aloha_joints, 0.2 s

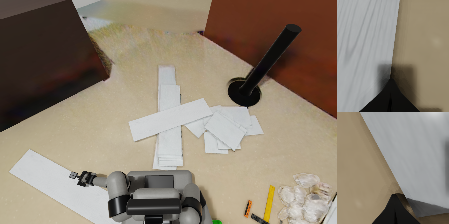R joints 59 46 -57 -29 11 -52 10, -450 -191 14, -12 46 -88, 49 -74 -46, 0. L joints 2 0 79 -72 -5 27 -9, 173 630 14, 22 65 -73, 95 -31 0, 0. Camera 34 -36 1331, 49 -3 -87, -2 -100 2
[0.041, -0.007, 1.386, -1.258, -0.082, 0.476, -0.160, 0.00, 1.028, 0.809, -0.997, -0.508, 0.198, -0.914, 0.177, 0.00]

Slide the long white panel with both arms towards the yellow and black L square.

[0.041, -0.007, 1.386, -1.258, -0.082, 0.476, -0.160, 0.00, 1.027, 0.766, -0.958, -0.445, 0.176, -0.951, 0.133, 0.00]
